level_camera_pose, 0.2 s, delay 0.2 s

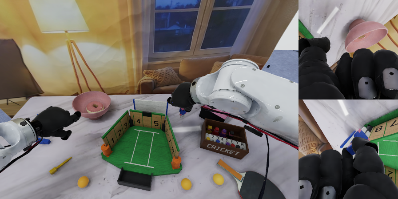R 125 389 362, 24 96 13, 43 2 -90, 13, tips -50 -118 188, -40 -138 195, -50 -116 104, -25 -109 113, -14 -106 107. L -303 424 300, 14 96 26, 11 -27 95, 33, tips -24 117 209, -10 148 210, -23 116 122, -2 109 119, 11 106 111. Camera 619, -1 69 72, 100 2 0
R531597341524596513543502410013t500500500i500500500m500500500r500500500l500500500 L424606325514596526511473595033t500500500i500500500m500500500r500500500l500500500

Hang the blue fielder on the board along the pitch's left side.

R519597342521596516554502416000 L424606325514596526511473596034
